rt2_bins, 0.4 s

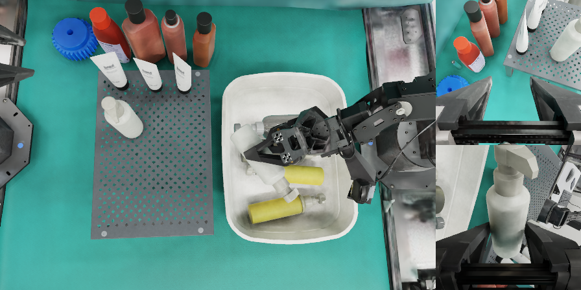R -45 -103 199, -23 75 -62, -35 53 77, 41. L 80 261 278, 26 -68 -68, -93 -36 0, 46. Camera -127 -8 691, 18 -5 -98, 0 -100 5

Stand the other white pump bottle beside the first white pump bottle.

0 134 145 137 128 171 86 255 128 128 128 128 128 128 74
